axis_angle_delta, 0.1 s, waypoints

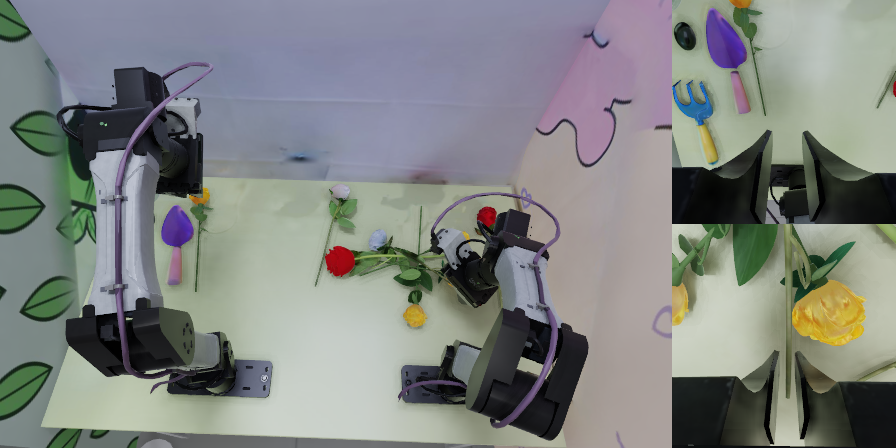R 177 -266 37, 22 25 -94, 73 -69 -1, 13. L 268 269 269, 48 0 -88, 0 -100 0, 26. Camera -157 0 870, 52 1 -86, 3 -100 0

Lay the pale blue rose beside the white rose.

right position: 0.1 0.0 1.1; rotation: -0.95 -0.32 -0.03 0.4; gripper: 0.0
left position: 0.0 0.0 0.1; rotation: 0.60 0.67 0.44 0.3; gripper: 2.6
